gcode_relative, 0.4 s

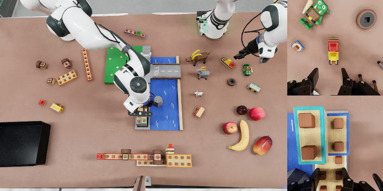R 579 7 65, -1 0 -100, -2 -100 0, 46. L 273 601 130, -21 -17 -96, 67 -74 -2, 48. Camera 855 34 1047, -33 -1 -94, 0 100 -2

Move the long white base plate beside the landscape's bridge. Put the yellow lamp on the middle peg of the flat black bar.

T1 G91 G1 X-0.4 Y0.3 Z0.0 A0.0 B0.0 C0.0 S5.6
T2 G91 G1 X0.0 Y0.0 Z0.0 A0.0 B0.0 C0.0 S47.8
